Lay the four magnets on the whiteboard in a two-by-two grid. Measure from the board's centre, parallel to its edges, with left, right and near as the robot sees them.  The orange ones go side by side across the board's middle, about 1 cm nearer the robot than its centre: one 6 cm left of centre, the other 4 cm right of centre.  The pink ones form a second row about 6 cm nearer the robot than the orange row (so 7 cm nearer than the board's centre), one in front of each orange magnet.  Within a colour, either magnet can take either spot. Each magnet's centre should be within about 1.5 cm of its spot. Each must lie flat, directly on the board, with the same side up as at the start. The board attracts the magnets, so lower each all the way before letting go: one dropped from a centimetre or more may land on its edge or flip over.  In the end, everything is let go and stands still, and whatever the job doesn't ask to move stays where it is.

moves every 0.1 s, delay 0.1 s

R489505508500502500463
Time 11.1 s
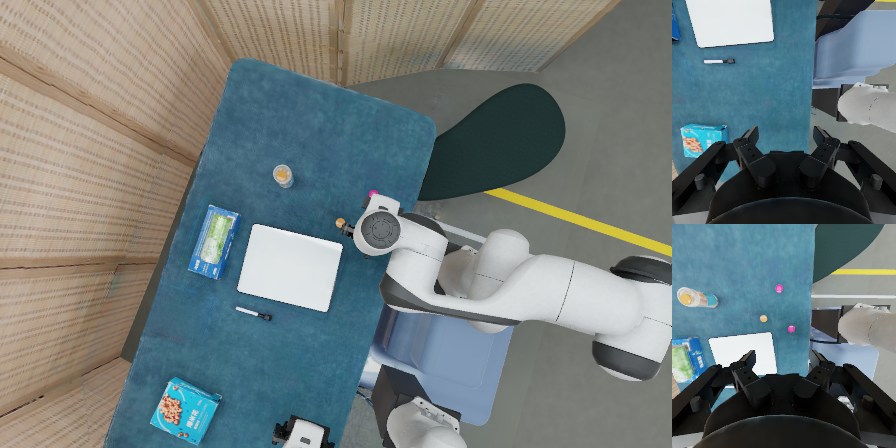C586 R523779257501600498595499468085e633693221 L483781139504600500595496469085e593693102

R478511517500505500463
R471514522500506500467
R472513522500505499476
R474510520501505500485
R474511520501505500494
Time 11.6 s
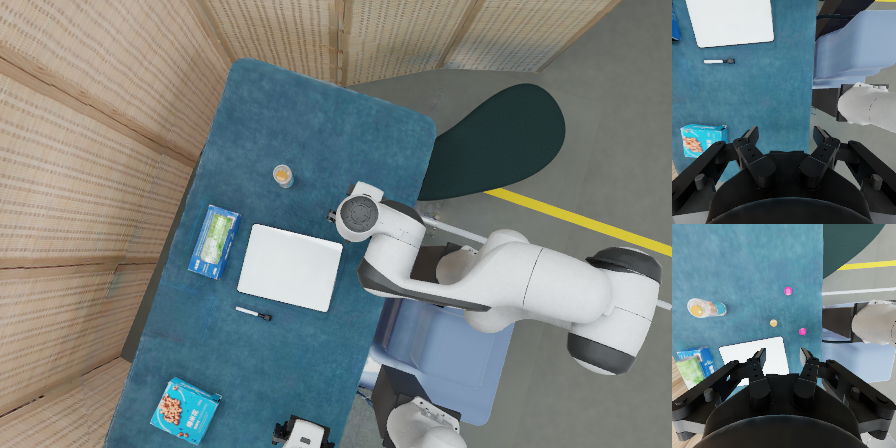C586 R512785266500600498592499460051e619688226 L483781139504600500595496469085e593693102

R473513521501505500500
R473512520500505499500
R474511521500505500500
R474512521500505500500
R474512520500506500500
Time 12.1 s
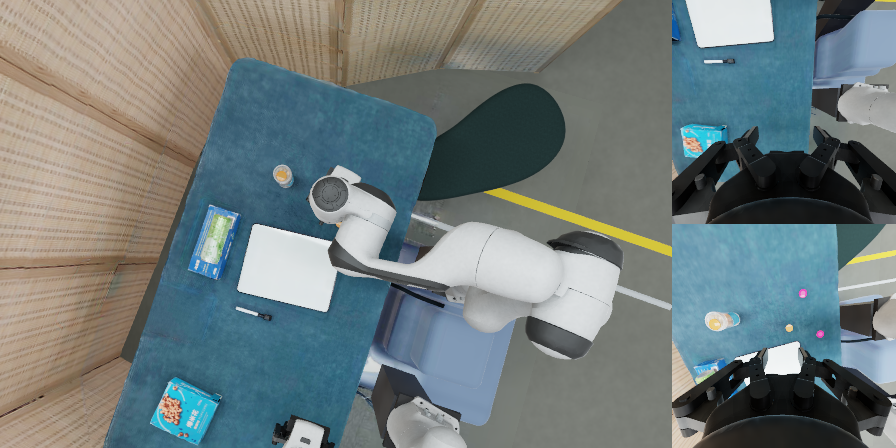C586 R498791276500600498587499452048e601685233 L483781139504600500595496469085e593693102

R473512519500506500500
R472512519500505500500
R473512520500505500500
R474512520500505500500
R473512520500505500500
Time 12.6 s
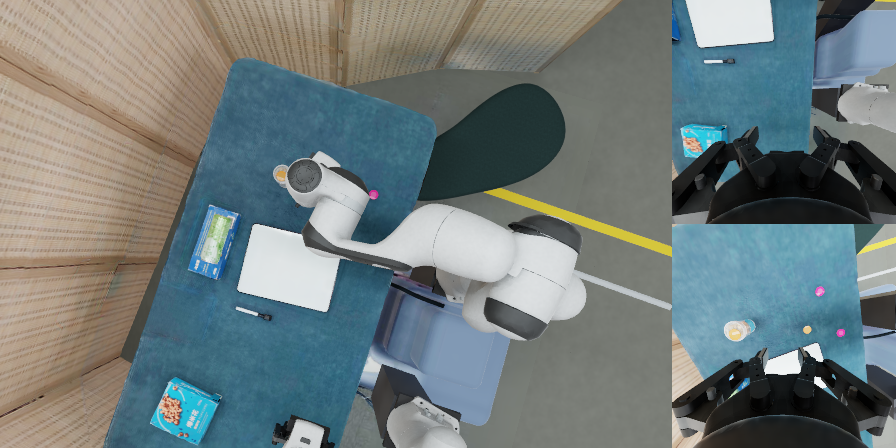C586 R485798287500600499582499443048e584687240 L483781139504600500595496469085e593693102

R473512519500506500500
R473512519500506500500
R473513520500505500500
R474513520500505500500
R476512518500505500500
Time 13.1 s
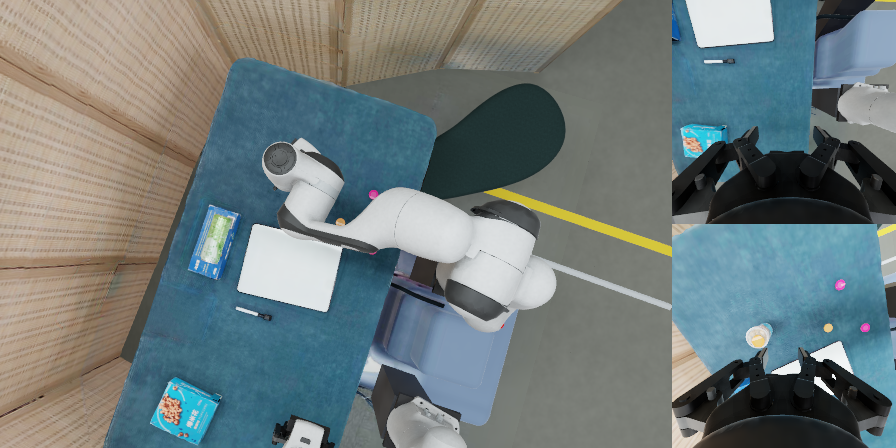C586 R472804297500600499576500435048e569692246 L483781139504600500595496469085e593693102

R485508511500503499500
R491509507500502499500
R493510505500503500500
R492513506
R493511505500502500500
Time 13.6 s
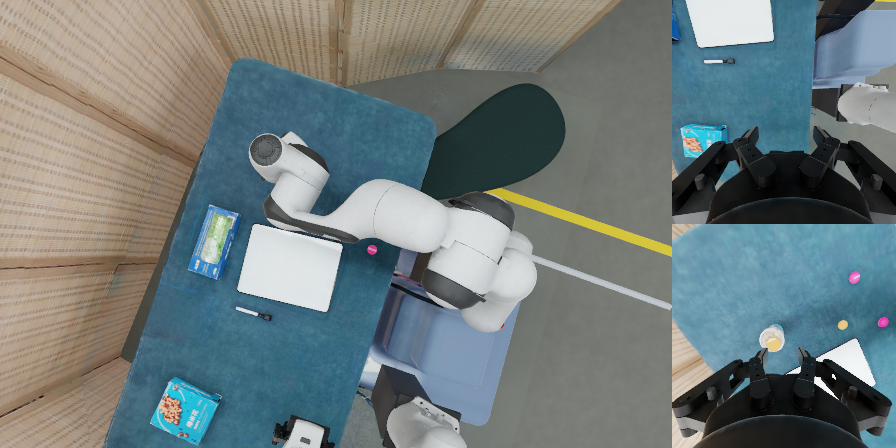C586 R465810302500600500572500431048e561697250 L483781139504600500595496469085e593693102

R495507504
R496505504500502500500
R497506503
R496507503
R495507503500501500500
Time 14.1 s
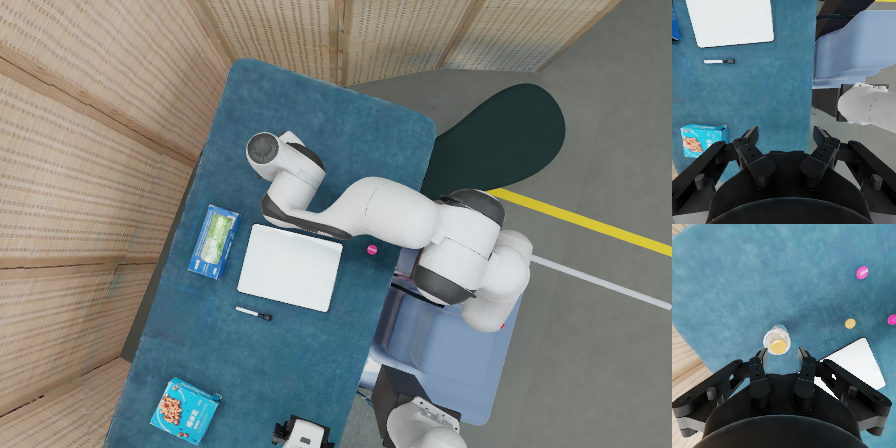C586 R463813304500600500571500429048e558700252 L483781139504600500595496469085e593693102

R496505503
R498502502
hold
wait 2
R499509501
R497519502
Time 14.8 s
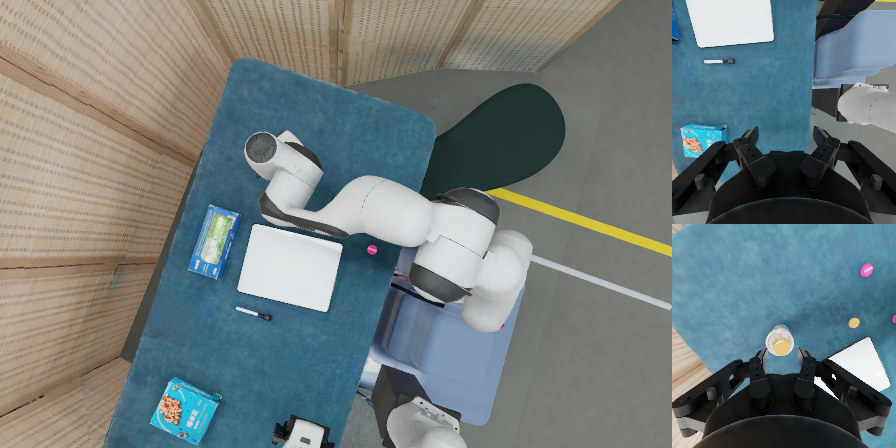C586 R462815305500600500570500429048e556701253 L483781139504600500595496469085e593693102

R497520502
R498513501
R499502500500500500460
R500501500500500500460
R500502500500500500460
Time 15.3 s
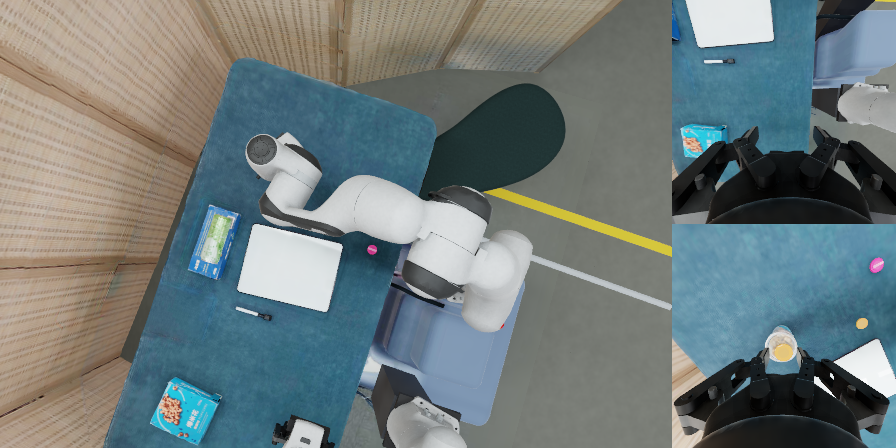C586 R461821305500600500570500428039e553703254 L483781139504600500595496469085e593693102

R500502500500500500465
R500501500500500500472
R500501500500500500472
R500500500500500500472
R500498500
R500492500
R500485500
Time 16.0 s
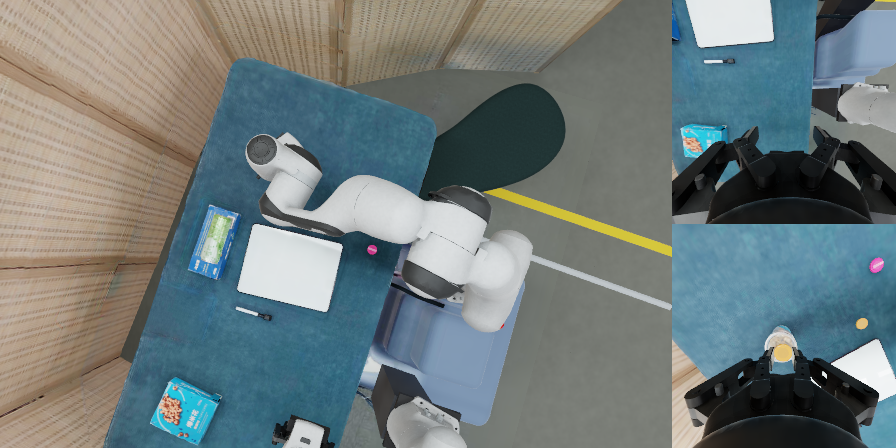C586 R461821305500600500570500428028e554703254 L483781139504600500595496469085e593693102

R500478500
R501476500
R501486500
R501496500
hold
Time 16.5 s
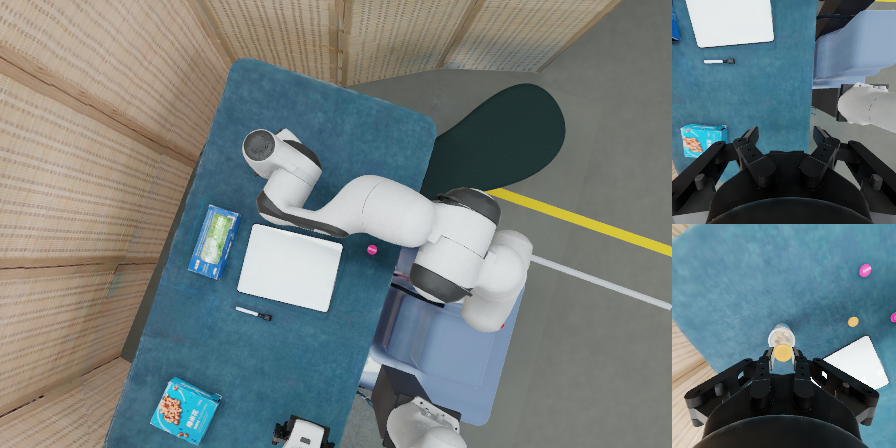C586 R461813305500600500570500428028e557701253 L483781139504600500595496469085e593693102

hold
R500498501
R500498500
hold
hold
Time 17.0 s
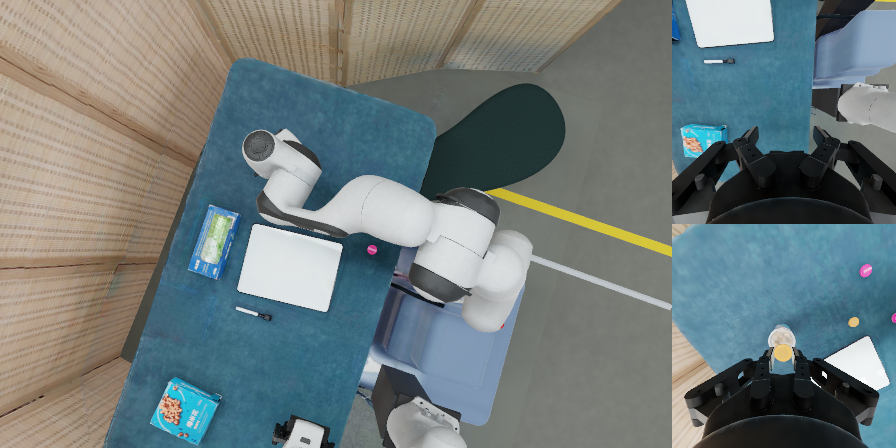C586 R461813305500600500570500428028e557701252 L483781139504600500595496469085e593693102

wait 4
R503500486
R505501472
R507504462
R506508465
R506510470
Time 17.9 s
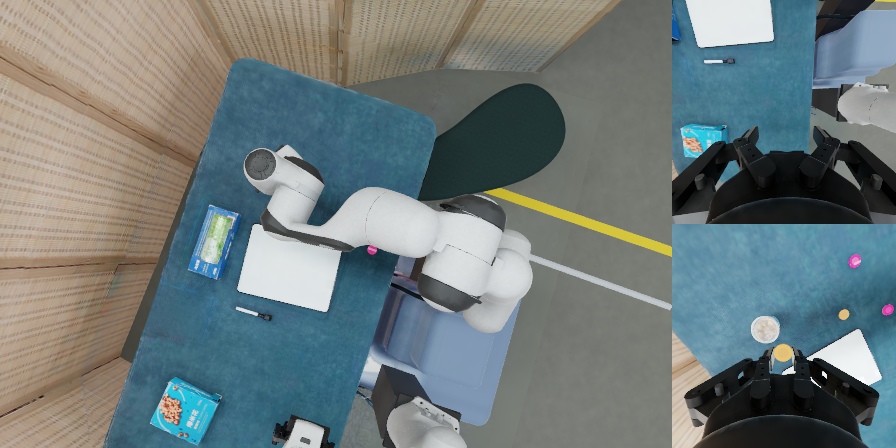C586 R463814293501600500570499429028e559698249 L483781139504600500595496469085e593693102

R505512470
R505513469
R506515471
R505517472
R505518471
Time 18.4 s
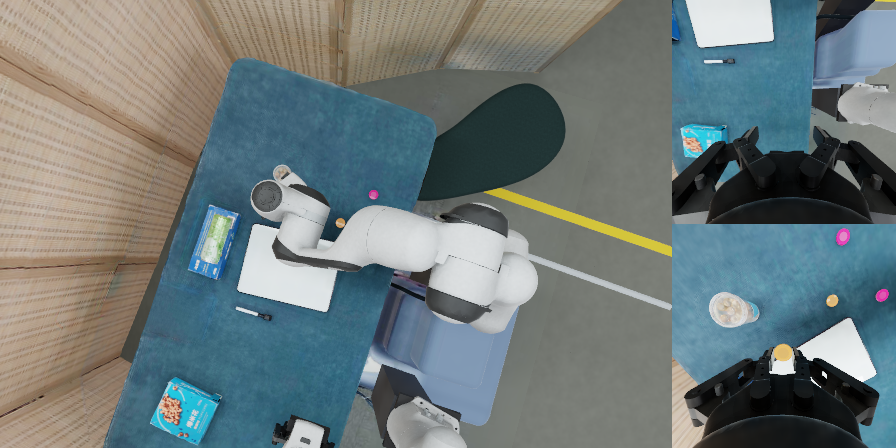C586 R465821278501600500570499429028e560696244 L483781139504600500595496469085e593693102

R504518471
R504518472
R504518472
R504519472
R504520472
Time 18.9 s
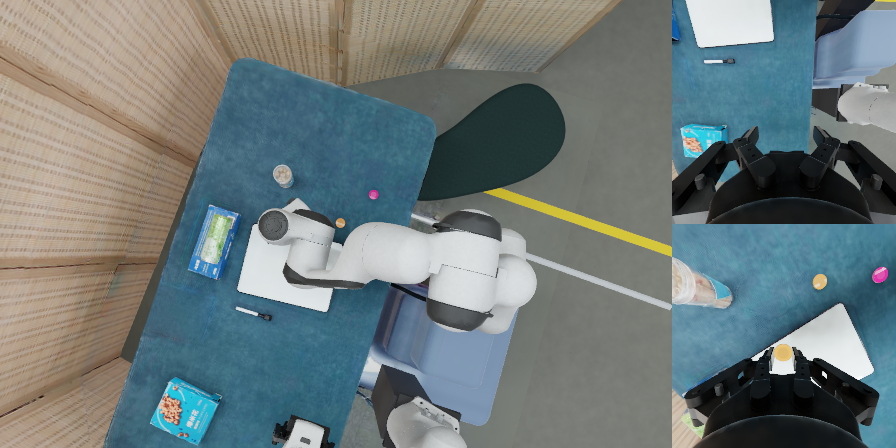C586 R468830262501600500570499429028e559697241 L483781139504600500595496469085e593693102

R504520473
R504520473
R503522475
R503524477
R502524487
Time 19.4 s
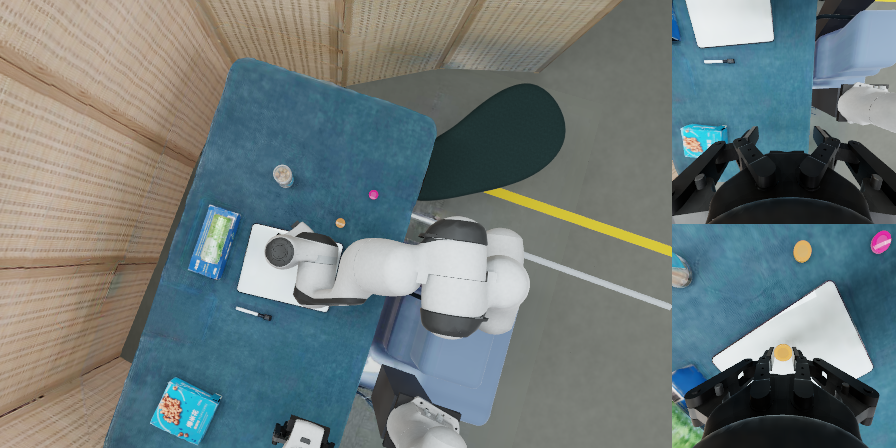C586 R470840248501600500570500429028e555699238 L483781139504600500595496469085e593693102

R500521493
R499514500
R498510500
R499505500
R499503500
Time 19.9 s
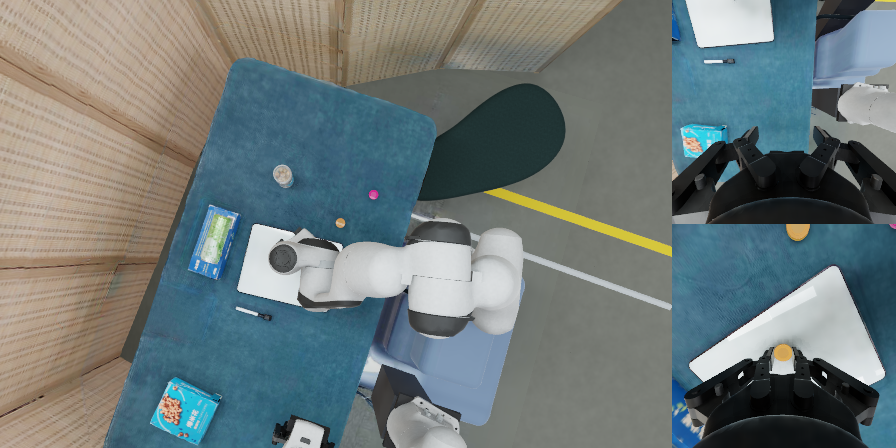C586 R471849245500600500570500429028e550703238 L483781139504600500595496469085e593693102

R499501500500500501520
R499500500500500501520
R500500500500500500520
R500499500500500500513
R500493500500500500505
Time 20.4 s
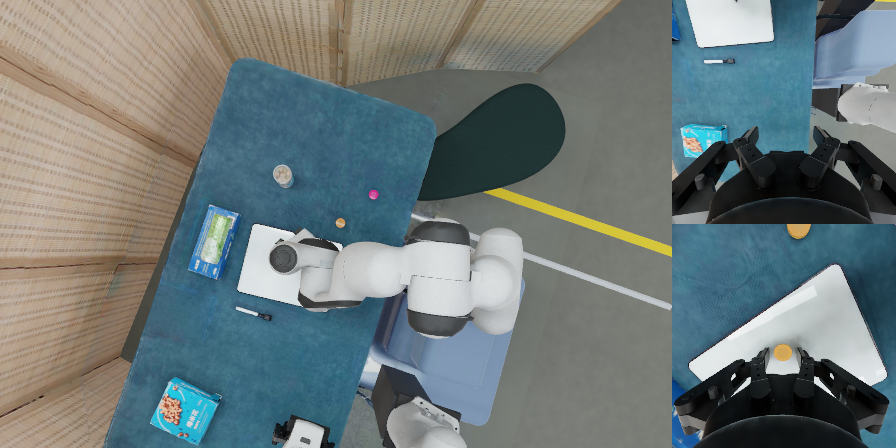C586 R470849245500600500570500429046e550702238 L483781139504600500595496469085e593693102

R499487500
R500479500
R501476500
R502485500
R502496499
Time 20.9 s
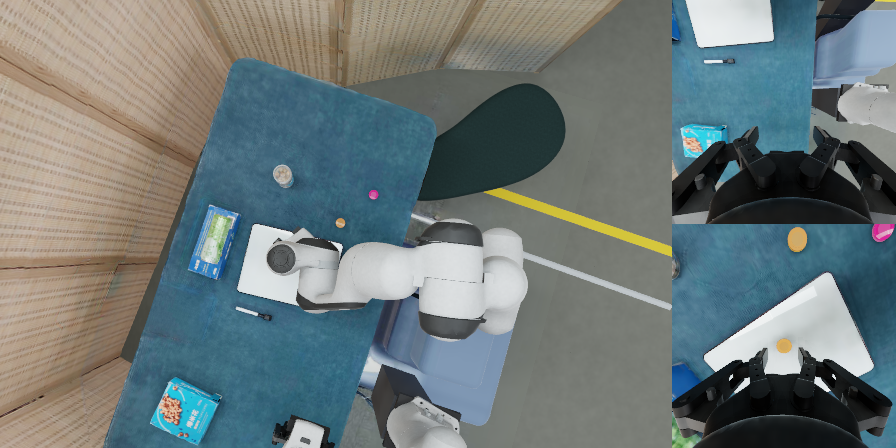C586 R470840245500600500570500429048e554699237 L483781139504600500595496469085e593693102

R501504499
R499502500
hold
hold
hold
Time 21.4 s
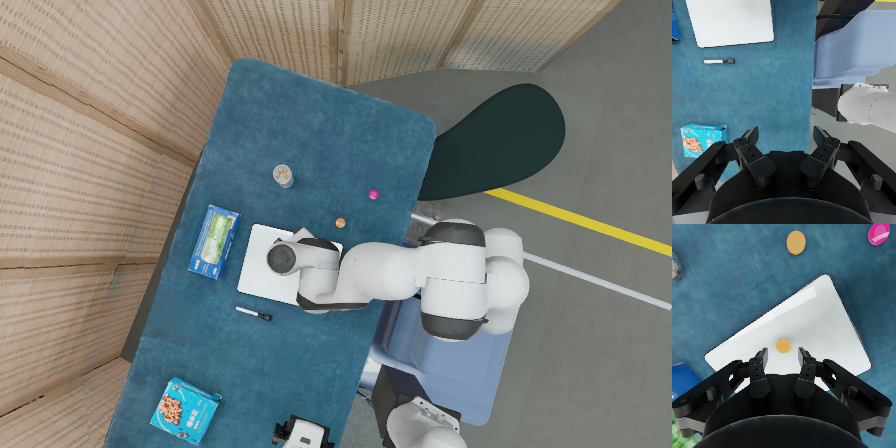C586 R470840245500600500570500429048e555698237 L483781139504600500595496469085e593693102

hold
R511500508
R522501517
R529501523
R527501522
R526501519
R528501521
